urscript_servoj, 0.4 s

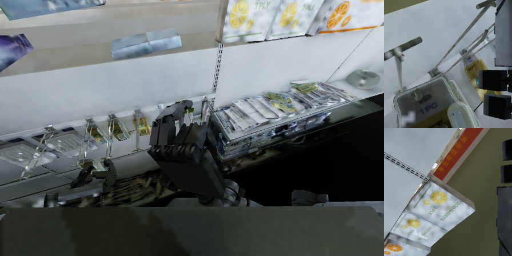R joints -81 106 28 -69 6 -63 -87, 273 14 403, 97 -25 -8, -1 27 -96, 76, tips -106 -35 153, -146 -115 151, -125 -136 151, -51 -80 42, -34 -101 42. L joints -36 -53 -137 114 -117 -80 19, 284 432 121, 96 25 14, 23 -96 14, 47, tips -108 53 144, -122 103 143, -97 119 146, -47 84 40, -28 103 41. Torso joints 144. Base. Camera 36 -1 687, 64 0 -77, 0 -100 0
servoj([-1.4104, 1.8470, 0.4809, -1.2069, 0.1089, -1.0991, -1.5217]) # right
rq_move(135) # right
set_thumb([-0.106, -0.035, 0.153]) # right
set_index([-0.146, -0.115, 0.151]) # right
set_middle([-0.125, -0.136, 0.151]) # right
set_ring([-0.051, -0.080, 0.042]) # right
set_little([-0.034, -0.101, 0.042]) # right
servoj([-0.6234, -0.9281, -2.3907, 1.9902, -2.0439, -1.3980, 0.3299]) # left
rq_move(183) # left
set_thumb([-0.108, 0.053, 0.144]) # left
set_index([-0.122, 0.103, 0.143]) # left
set_middle([-0.097, 0.119, 0.146]) # left
set_ring([-0.047, 0.084, 0.040]) # left
set_little([-0.028, 0.103, 0.041]) # left
set_torso([0.144])
set_base([0.000, 0.000, 0.0000])

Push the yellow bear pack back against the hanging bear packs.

rq_move(139) # right
set_thumb([-0.105, -0.035, 0.153]) # right
set_index([-0.147, -0.115, 0.151]) # right
set_middle([-0.126, -0.136, 0.150]) # right
set_ring([-0.052, -0.080, 0.041]) # right
set_little([-0.035, -0.101, 0.042]) # right
servoj([-0.6082, -0.9308, -2.4078, 1.9964, -2.0531, -1.4042, 0.3301]) # left
rq_move(185) # left
set_thumb([-0.108, 0.054, 0.143]) # left
set_base([0.000, 0.000, -0.0004])
